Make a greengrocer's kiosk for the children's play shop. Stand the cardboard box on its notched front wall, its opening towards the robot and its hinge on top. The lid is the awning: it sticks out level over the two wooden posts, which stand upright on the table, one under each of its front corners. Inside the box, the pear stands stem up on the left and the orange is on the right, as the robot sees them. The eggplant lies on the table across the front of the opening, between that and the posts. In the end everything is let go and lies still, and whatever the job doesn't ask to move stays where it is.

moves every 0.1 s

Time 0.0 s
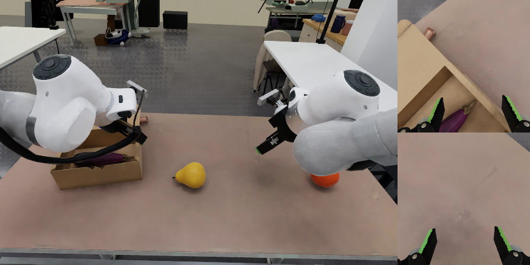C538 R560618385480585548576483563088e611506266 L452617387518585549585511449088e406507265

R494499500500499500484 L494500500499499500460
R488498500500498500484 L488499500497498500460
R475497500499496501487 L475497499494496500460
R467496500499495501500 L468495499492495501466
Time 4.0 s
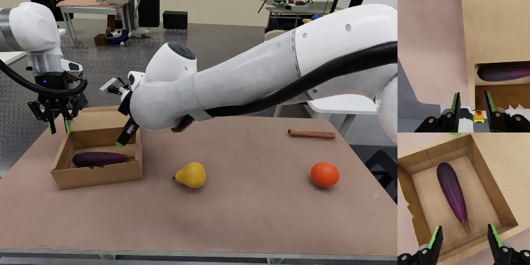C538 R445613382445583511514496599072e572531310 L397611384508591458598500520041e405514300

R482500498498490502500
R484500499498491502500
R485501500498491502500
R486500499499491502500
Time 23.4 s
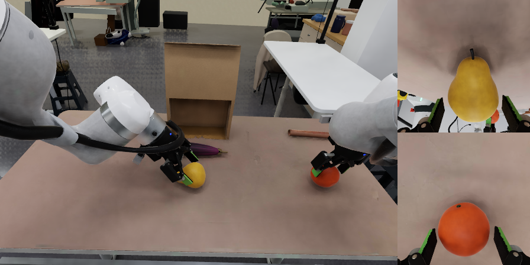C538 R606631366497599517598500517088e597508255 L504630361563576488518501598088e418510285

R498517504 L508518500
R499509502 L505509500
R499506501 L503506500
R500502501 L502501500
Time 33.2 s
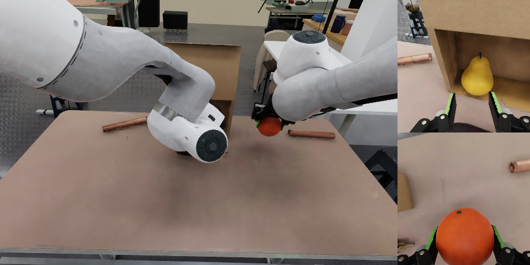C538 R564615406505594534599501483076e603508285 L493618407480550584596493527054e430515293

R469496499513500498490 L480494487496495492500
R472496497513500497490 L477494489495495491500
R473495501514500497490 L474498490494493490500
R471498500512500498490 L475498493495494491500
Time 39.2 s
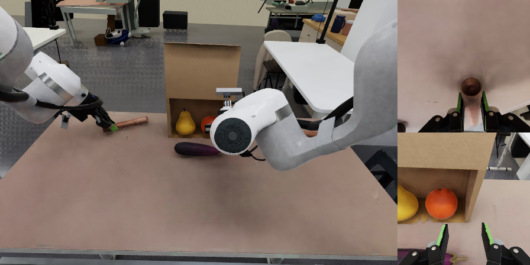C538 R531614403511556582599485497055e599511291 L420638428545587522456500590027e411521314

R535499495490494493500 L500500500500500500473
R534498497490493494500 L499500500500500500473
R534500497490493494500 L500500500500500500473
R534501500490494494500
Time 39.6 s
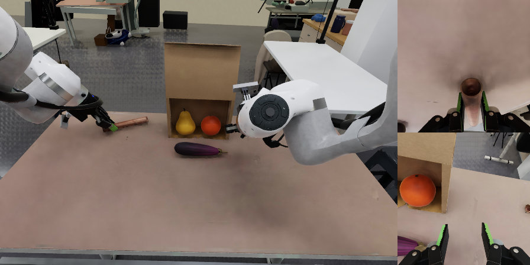C538 R546613402509566575597476509055e601508281 L420639428545587522456500590027e411521313

R532501502490494494500 L500495500
R532502503490493494500 L500490500
R533502505490493494500 L500487499
R533503507490493494500 L500482498
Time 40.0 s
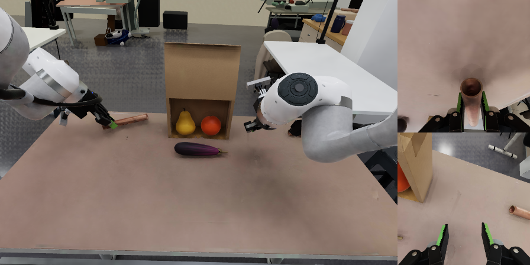C538 R560613405509575566593470522055e602507279 L421635429545586522456500590027e410520312

R531504508490493494500 L499477499
R530504508490493495500 L500473499
R529506510489493495500 L500480499
R529507512489492495500 L500488499
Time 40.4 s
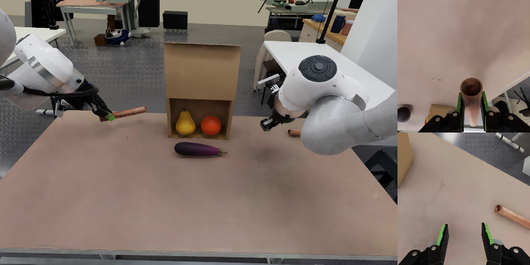C538 R573615409509583555587466536055e605507281 L420626428545586522456500590027e409517308

R527506513490493495500 L500491499
R527507513489492495500 L500493499
R527507514488491494500 L500497499
R521506512490493496500
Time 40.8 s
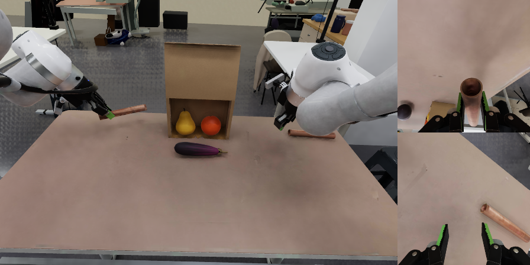C538 R585617414510590543579466551055e607509287 L420624428545587522456500590027e409517307

R520507512490492496500
R523508512487489494500
R525507515485488494500
R520506515485488495500
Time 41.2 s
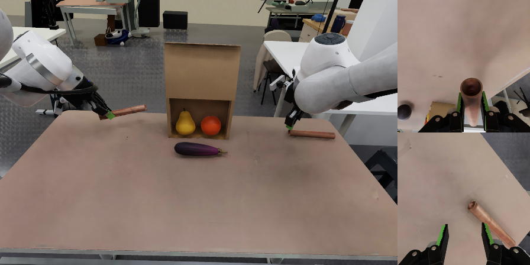C538 R595620420513595528566471569055e610511296 L420624428545587522456500590027e409517307

R514506510486487495500
R514505509487486495500
R512505508487486495500
R511505507487486495500
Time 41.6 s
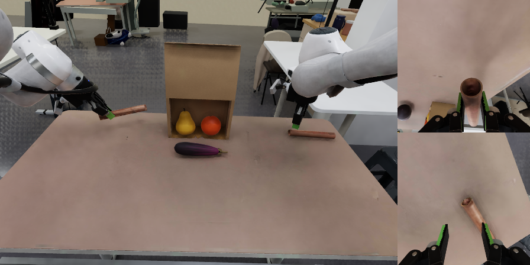C538 R601622423516598512548482586055e612516306 L420624428545587522456500590027e409517307

R510503507488486495500
R509504507489485496500
R505502504494491498500
R505502504496492498500
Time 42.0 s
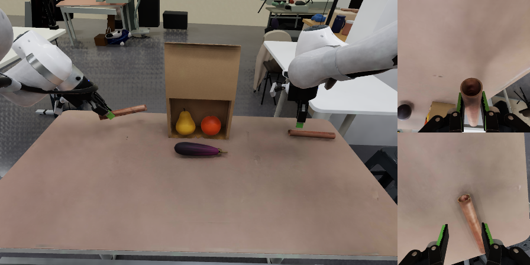C538 R604623425519598503531491595055e614520313 L420624428545587522456500590027e409517307

R506502502495489497500
R507503504494490498500
R506504505495490498500
R506503504496490498500
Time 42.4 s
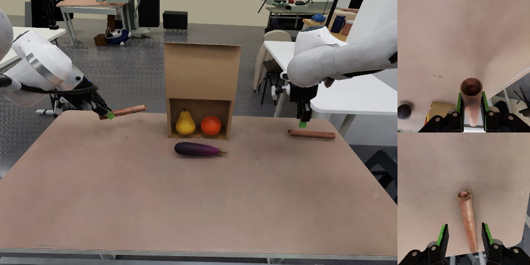C538 R607624426522597499515497599055e614522315 L420624428545587522456500590027e409517307

R504502502497492498500
R503501502497494499500
R503502502498495499500
R502502502499497499500
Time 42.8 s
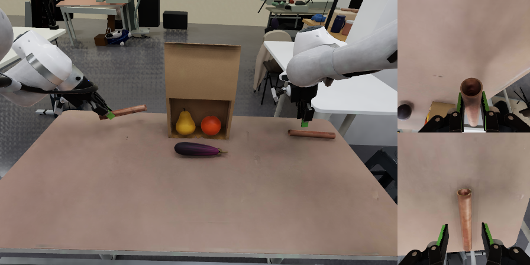C538 R608624427524597498507500600055e614523317 L420624428545587522456500590027e409517307

hold
hold
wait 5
R501505500500500498500
R501510500500500495500
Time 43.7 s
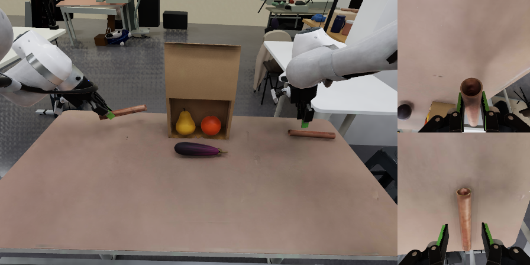C538 R609626427526596498506500600055e614524318 L420624428545587522456500590027e409517307

R502521500499501489500
R504528501499501484500
R504527502499500484500
R504521502499500487500
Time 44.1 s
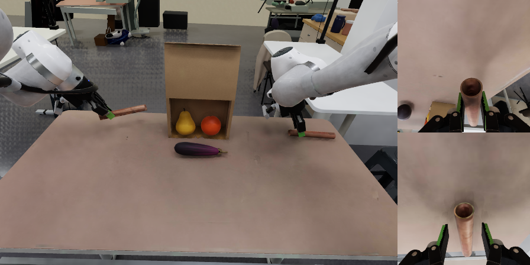C538 R610637427545589496507501600055e610529324 L420624428545587522456500590027e409517307

R505509501500501493500
R502505501500501497500
R502501500500500499460
R500500500500500499460
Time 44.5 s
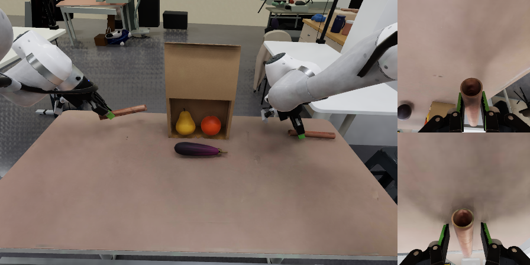C538 R611639427550587496507501600047e609531326 L420624428545587522456500590027e409517307

R499500500500500500460
R500500500500500500460
R501500500500500500467
R500500500500500500473
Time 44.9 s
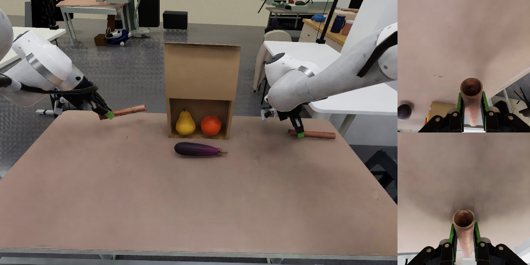C538 R611639428550587496508500600027e609531326 L420624428545587522456500590027e409517307

R500493500500500500473
R500486500500500500473
R500472499
R500463498
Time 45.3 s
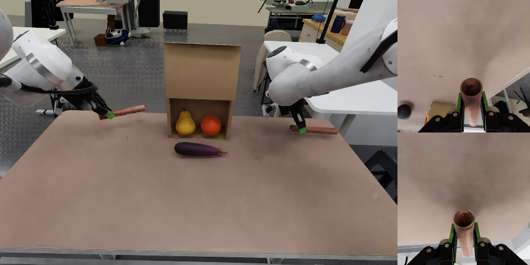C538 R611631428550587496507500600027e608529324 L420624428545587522456500590027e409517307

R499469498
R500481498
R500495499
hold
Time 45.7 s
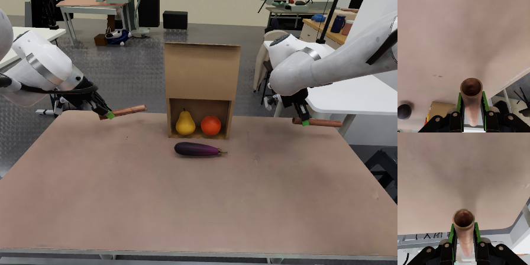C538 R611624428550587496507500600027e608527321 L420624428545587522456500590027e409517307

hold
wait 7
R495499497500499502490 L501498498501502501490
R490498494500499504490 L503496497502503503490
R481494487500499508490 L506492494504505506490
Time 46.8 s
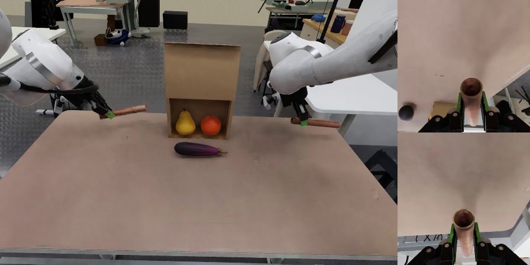C538 R607623426546589496507501600027e608525319 L421622427543587522459497591027e410516305

R474493482499498511490 L508490493505507508490
R480494486499498508490 L506492494503506506490
R480495486499499508490 L505493495503506506490
R475496485499499511490 L506492494505507507490
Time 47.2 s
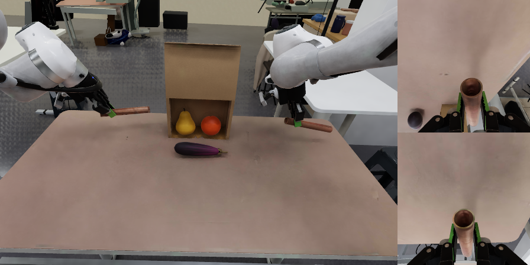C538 R597620419533594495504504600027e608521314 L424618425537590523469488594027e410514300

R471491481499498512490 L510488492506508508490
R483493486500498507490 L505493493503505505490
R481497488500499508490 L503494495503505506490
R476497486499499510490 L506492495505507507490
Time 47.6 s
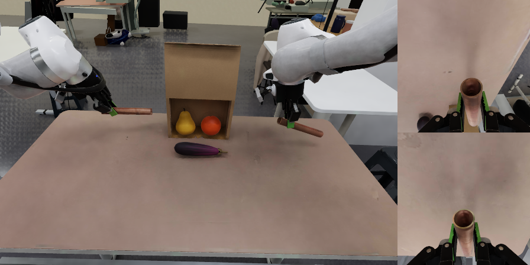C538 R587618413520598495501505600027e608517307 L427615422532591526480480596027e410512295

R471491481499498512490 L511488492506508508490
R481492486500498507490 L506493493503505505490
R482496488500499508490 L504495495503504506490
R476496486499499510490 L507492495505507507490
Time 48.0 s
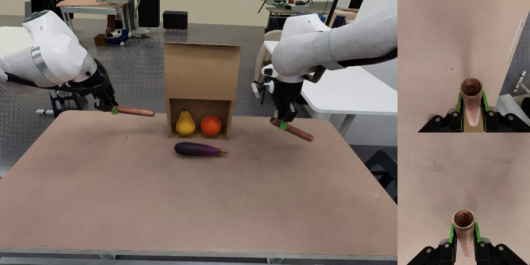C538 R577614407507600494498506600027e608514302 L431611420526592529492472596027e409510290

R470491481499498512490 L511489492506508508490
R482493486499498507490 L506493494503504505490
R483496488499499508490 L505495495503504506490
R477496487499499511490 L508493494505507508490
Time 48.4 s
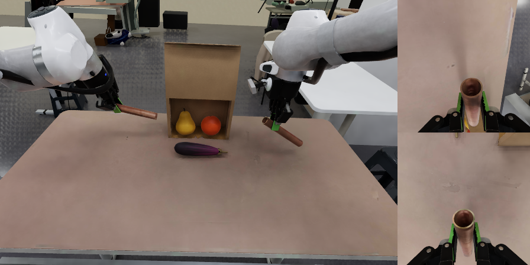C538 R567612401493599492495508600027e607512296 L434608417520592532504466594027e408509285

R470491482500498513490 L512489491506508508490
R482493487500499507490 L505493494503505505490
R483496488499499508490 L505494495504505506490
R477495486499498511490 L509493493505508508490
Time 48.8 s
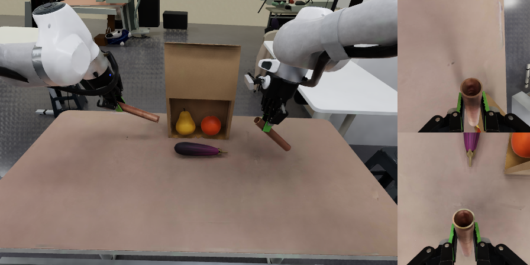C538 R557609394479597490491508599027e606510291 L438604414515592536517461591027e407508280

R473492483499498512490 L513491490506508508490
R474491482499498513490 L512490489506509509490
R472493483499498516490 L514490489508511511490
R483496489499499512490 L511493491506507507490
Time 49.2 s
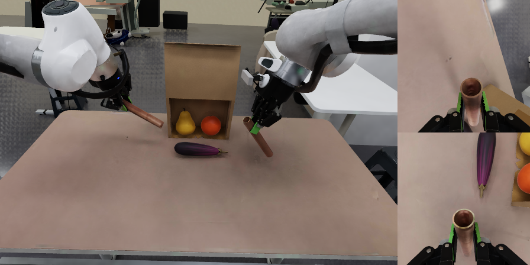C538 R546605387460591487486508599027e605508286 L444600409509590543535457583027e406507274

R485495490499499512490 L510494490506507508490
R480493488499497516490 L512493490507511511490
R480493487498497519490 L521490485509512512490
R483494488498498518490 L518492484509512512490
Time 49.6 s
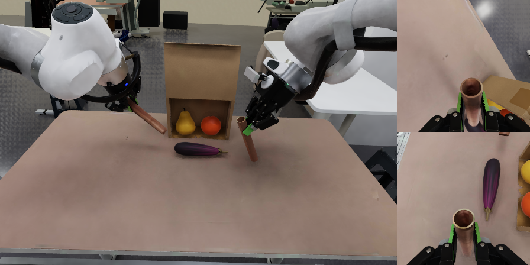C538 R538602382441579484481506598027e605508284 L451597404503586551555456571027e406507268

R484495490498497518490 L516495485509512512490
R487496492499497518490 L519496485508512512490
R489497494498497518490 L519496485509512512490
R491498495498498517490 L519497486509512512490
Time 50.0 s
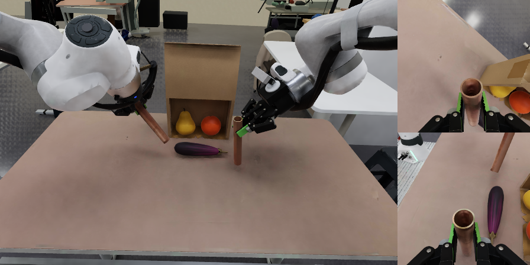C538 R532600378423560479475503597027e606508286 L459595397499579561575460553027e407507261

R493502496499498513490 L519500485509512512490
R495504497499499510490 L519501485509512512490
R497507499499499505490 L519502485509512512490
R500510501 L519504485509512512490
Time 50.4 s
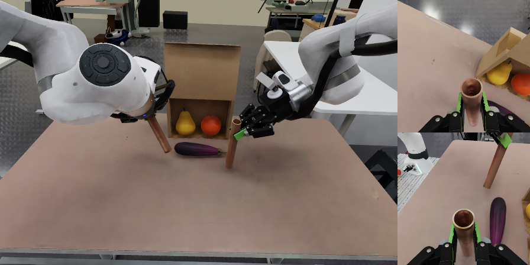C538 R530602377416550476473501596027e607509290 L467596390498571571589470533027e410507256

R500511501 L518505487509512511490
R500510501 L517505488509513511490
R500508501 L513505490509513512490
R500505501 L513505491509512512490
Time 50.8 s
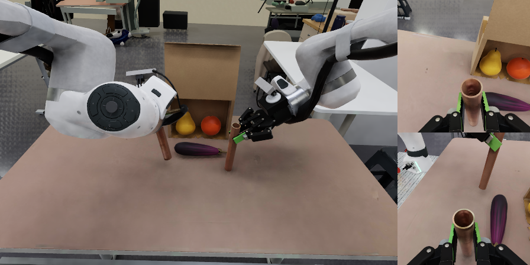C538 R530605377417550476473501596027e608510292 L474598385501561579598484511027e414508253

R500502501 L512505493508512511490
L510505494508512510490
R500501501500501500536 L507506496507510508490
R500501501500501500536 L506507497505508506490
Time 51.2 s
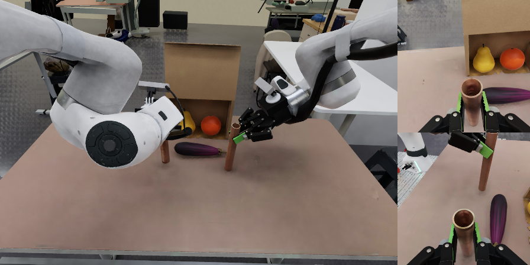C538 R530605377417550477474501596031e608510292 L478601382506553585600498494027e416509252

R500501500500500500536 L504508499503504504490
R500501500500500500528 L501509501
R501501500500500500519 L502508501
R501501500500500500511 L502506501
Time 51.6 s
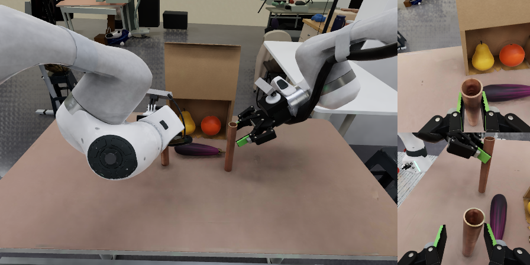C538 R530606377416550477474501597062e608510292 L478604381506551586600500493027e417508254

L501507501
L501506501
L502505501
L502503501
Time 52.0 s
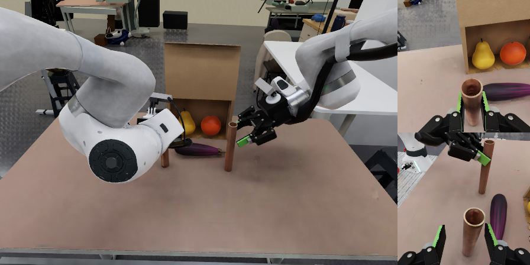C538 R530606377416550477474501596063e608510292 L478606381506551586600500493027e417508255

L502502501
L502501501
L502501500500501500536
L502501500500501500536
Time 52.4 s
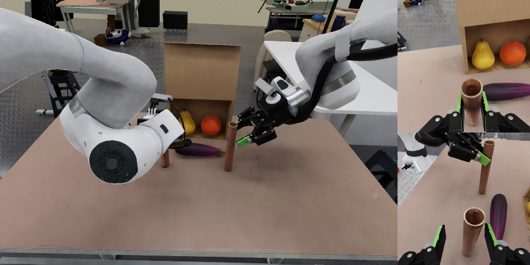C538 R530606377416550477474501596063e608510292 L478606381506551586600501492032e417508256

L502501500500500500536
L501500501500500500527
L500500501500500500518
L500500500500500500508
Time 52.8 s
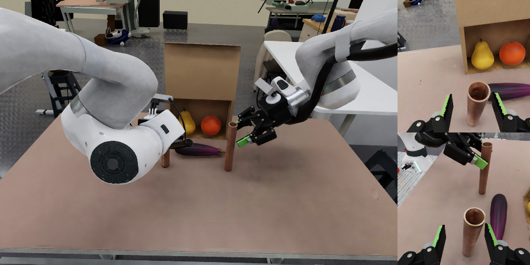C538 R530606377416550477474501596063e608510292 L478607382506551586600500492064e417508256

hold
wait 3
R503498501 L500498496
R506495502 L499495493
R516487506 L497487483500501501500
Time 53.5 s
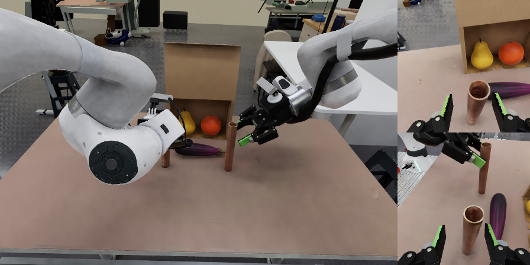C538 R532605378416550477474501596063e608510292 L479605380507551586600500492064e417509253

R523481508 L495481475
R523477516500504500460 L491479479497502502460
R517478521500507500460 L487483488495503504460
R510482519500506500460 L488488496494503504460
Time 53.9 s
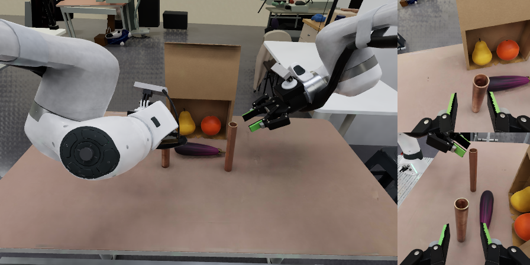C538 R541596385415550482480501598046e609509290 L475597373508555583599504488045e413511240

R505484522500508500460 L487492503494505505460
R502485529500510500460 L485493508493507506460
R501485532500511500468 L481494513492507506470
R500486532500513500476 L483496515490509507480
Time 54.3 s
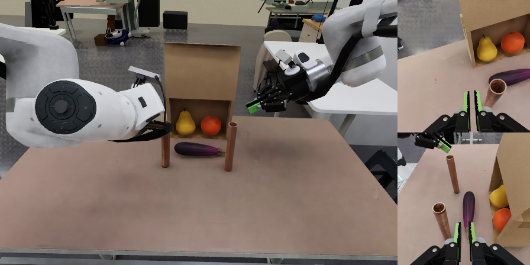C538 R543590397414550495494501600010e610509290 L469594377510564576597511478006e404510244

R500487534500515500485 L485496517490509508490
R499489527500512499495 L485496517491507506500
R499488526500510499500 L486496520490509505500
R500488529500510499500 L485496523488512506500
